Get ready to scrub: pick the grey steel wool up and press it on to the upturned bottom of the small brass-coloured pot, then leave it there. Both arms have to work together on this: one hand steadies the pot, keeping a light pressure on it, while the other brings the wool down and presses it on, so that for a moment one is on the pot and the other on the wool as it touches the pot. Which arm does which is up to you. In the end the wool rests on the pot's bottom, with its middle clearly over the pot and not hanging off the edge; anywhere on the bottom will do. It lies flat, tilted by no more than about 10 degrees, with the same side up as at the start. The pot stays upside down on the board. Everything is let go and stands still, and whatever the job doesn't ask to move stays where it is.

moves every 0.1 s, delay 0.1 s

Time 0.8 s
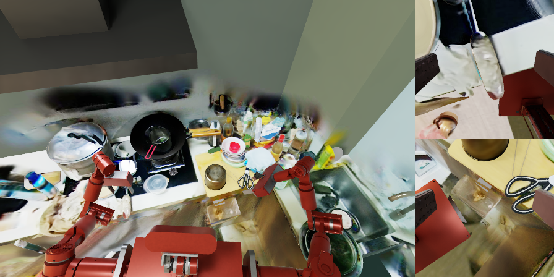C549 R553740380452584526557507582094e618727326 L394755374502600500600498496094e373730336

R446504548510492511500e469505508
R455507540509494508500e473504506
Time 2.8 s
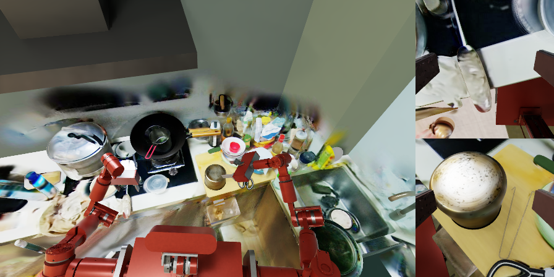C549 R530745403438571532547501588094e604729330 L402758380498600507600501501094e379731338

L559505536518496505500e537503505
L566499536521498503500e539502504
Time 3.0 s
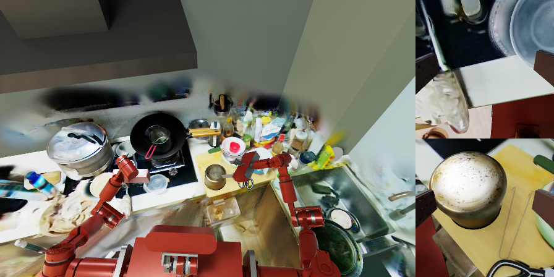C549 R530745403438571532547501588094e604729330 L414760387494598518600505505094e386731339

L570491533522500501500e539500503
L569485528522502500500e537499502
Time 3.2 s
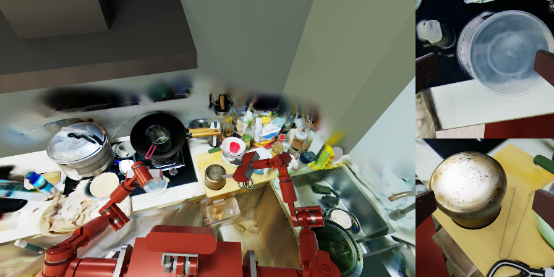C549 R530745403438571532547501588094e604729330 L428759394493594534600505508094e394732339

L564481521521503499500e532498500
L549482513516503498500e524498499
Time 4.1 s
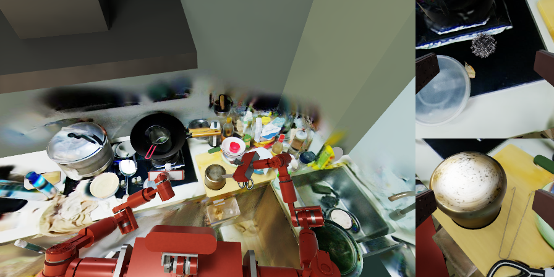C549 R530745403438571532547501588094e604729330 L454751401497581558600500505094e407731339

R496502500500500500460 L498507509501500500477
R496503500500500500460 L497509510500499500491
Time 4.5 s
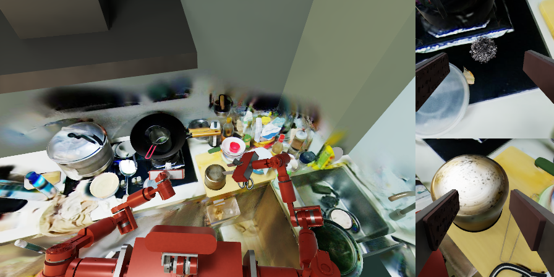C549 R529745403437571532546501589039e603730330 L454754405497581559600500505073e406731339

R497503500500500500470e487506498 L498508509500500500495
R496504499500500500486 L498509509500500500495e501505496
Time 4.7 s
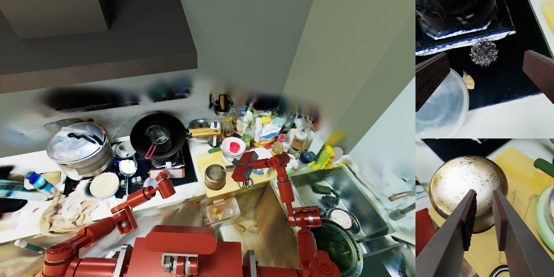C549 R528745404437571533547500589007e601730330 L454756407497580559600500505071e405732339

R496503500 L498510509e502505496
R497503501 L498510509
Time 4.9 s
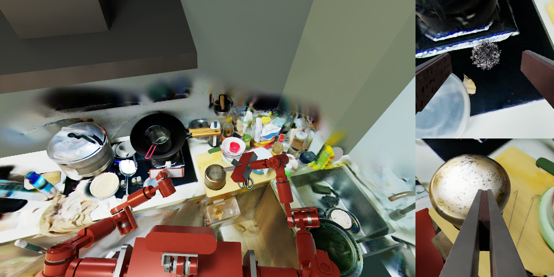C549 R527746403437571532546500589000e599731330 L453758409497581559600500505068e405732338

R497503501 L498509508
R497503500 L499509508
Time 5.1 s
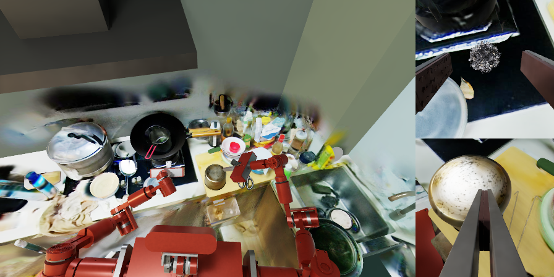C549 R527747404437571533546500589000e599731330 L453760411497581559600500505068e405733338

R497503500e490505497 L499510508
R498504500e489505497 L498510507
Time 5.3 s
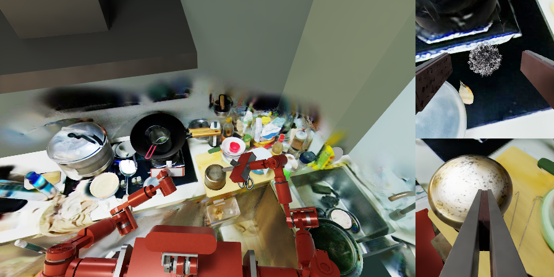C549 R526747404437571533546500589000e598732330 L453762413497581559600500505068e405733338

R498503500 L498510506
R498503500 L499509506
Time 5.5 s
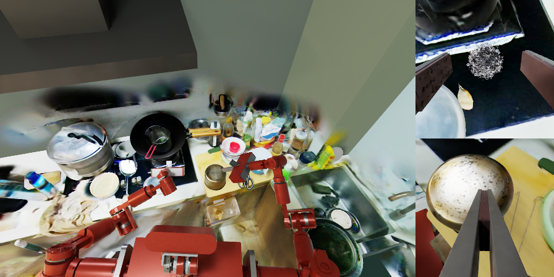C549 R526748404437571533546500589000e596733329 L453764414497581559600500505068e404733337

R498502500 L499506505
R498502500 L499506504
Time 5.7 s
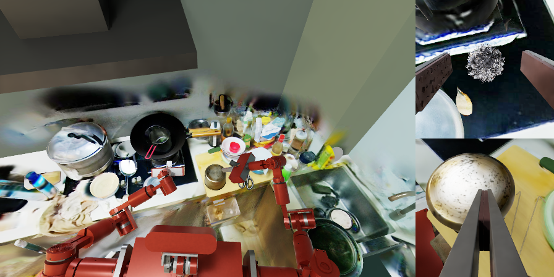C549 R525748404437571532546500589000e596733329 L452766415497581559600500505068e404734337

R499502501 L499507503
R499502501e492503498 L499507503
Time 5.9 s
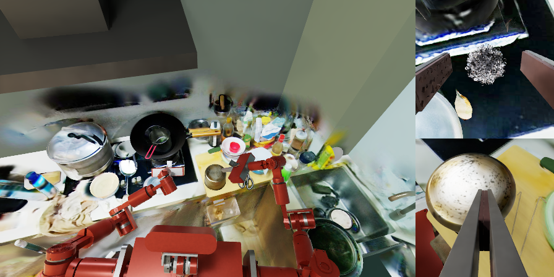C549 R525749404437571532546500589000e595733329 L452767416497581559600500505068e404734337

R499502500e491504497 L500506503
R499502499 L500505503
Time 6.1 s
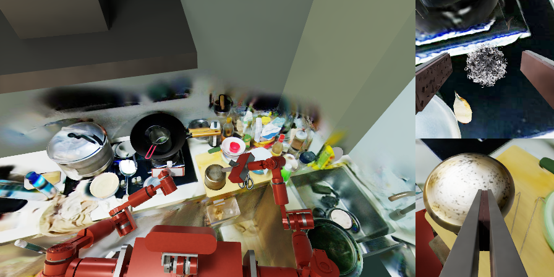C549 R525749404437571533546500589000e594734329 L452769417497581559600500505068e403734337

R499502500 L499505502
R499502500 L499504502e503504496
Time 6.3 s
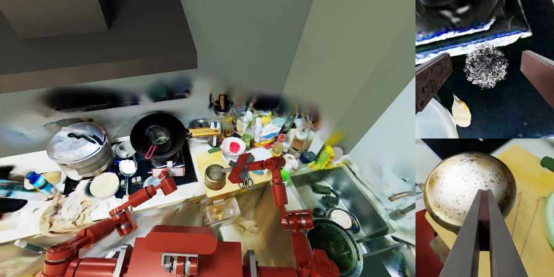C549 R525750404437571533546500589000e593734329 L452770417497581559600500505068e403734337

L500504502e504504497
R500501500 L500504501
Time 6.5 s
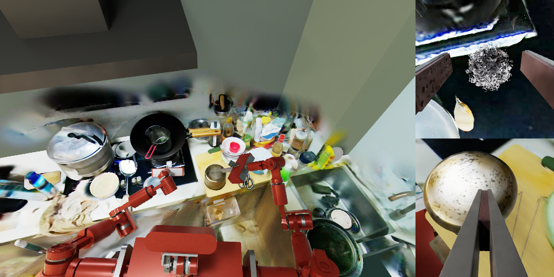C549 R524750404437571532546500589000e593734328 L451771418497581559600500505068e404735336

R499501500 L500503501
Re493502498 L500502501
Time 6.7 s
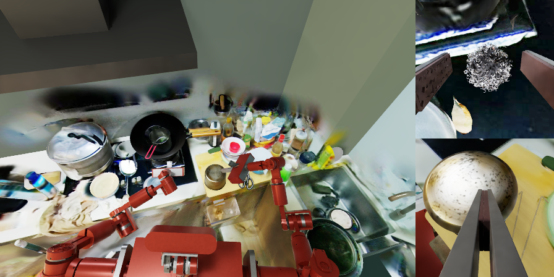C549 R524750404437571532546500589000e593734328 L452771418497581559600500505068e404735336

R500501500e492503498 L500502501
L500502501
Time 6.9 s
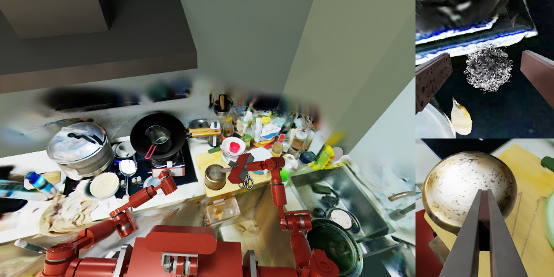C549 R524750404437571533547500589000e592735328 L452772418497581559600500505068e404735336

R500502500 L500502501
L500502501
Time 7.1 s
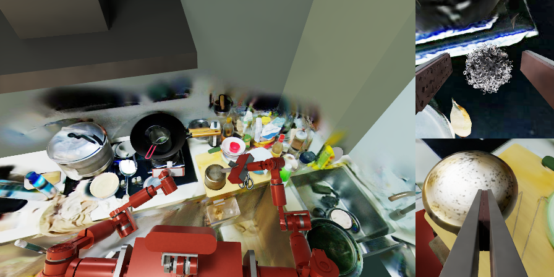C549 R524751404438571533546500589000e591735328 L452772419497581559600500505068e404735336

R499501500 L500503501
L500503500
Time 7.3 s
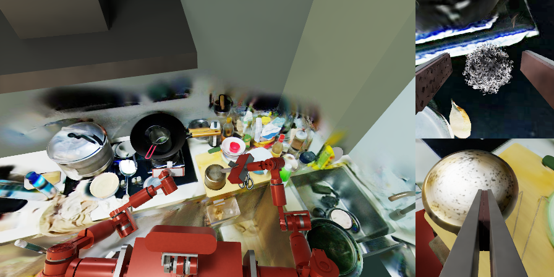C549 R524751404438571533546500589000e591735328 L452773419497581559600500505068e404735336

L500502500
R500501500 L500502501
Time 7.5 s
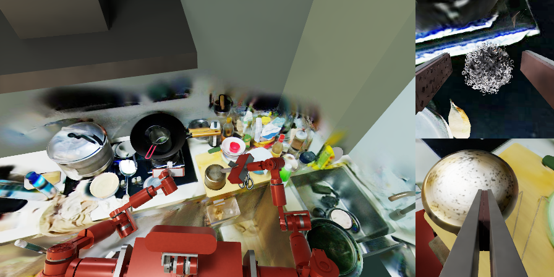C549 R524751404438571533547500589000e591735328 L452773419497581559600500505068e404735335

L500502501
R500501500e492502498 L500502501
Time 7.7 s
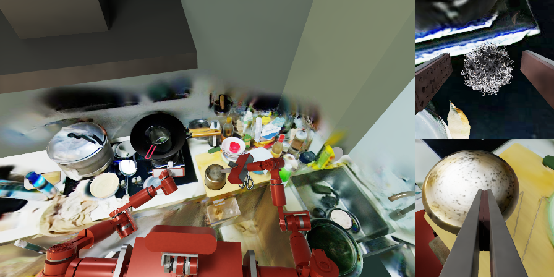C549 R524751404437571533546500589000e591735328 L452774419497581559600500505068e404736335

Re492502498 L500502501
R499502500 L499502501
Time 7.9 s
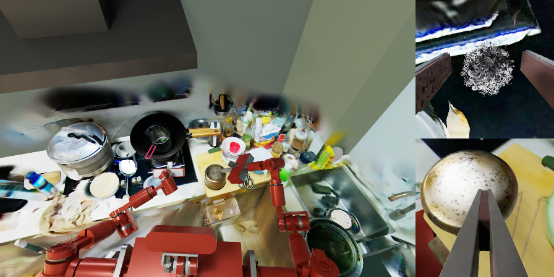C549 R524751404438571533546500589000e590736328 L452774419497581559600500505068e404736335

L500502500
hold
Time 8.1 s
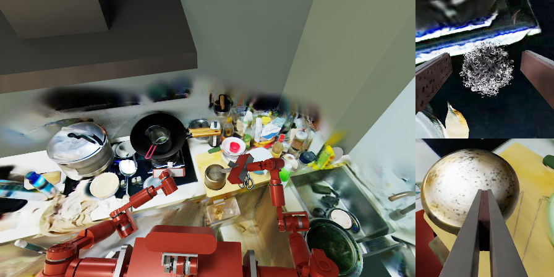C549 R524751404438571533546500589000e589736328 L452774419497581559600500505068e404736335

hold
hold
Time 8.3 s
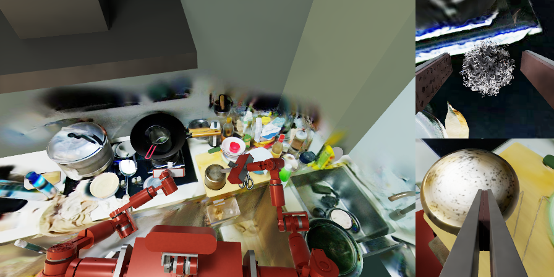C549 R524751404438571533546500589000e589736327 L452775419497581559600500505068e404736335

hold
hold
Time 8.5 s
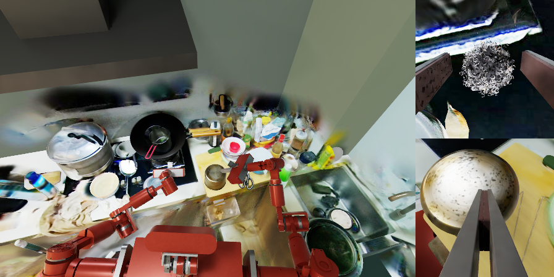C549 R524751404437571533547500589000e589736327 L452775419497581559600500505068e404736335

hold
hold
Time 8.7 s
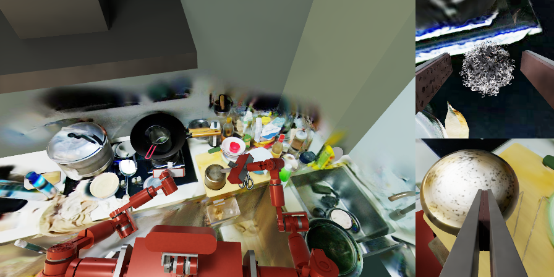C549 R524751404437571533546500589000e589736327 L452775419497581559600500505068e404736335

R500501500
R500502500
R500502500
R500502500
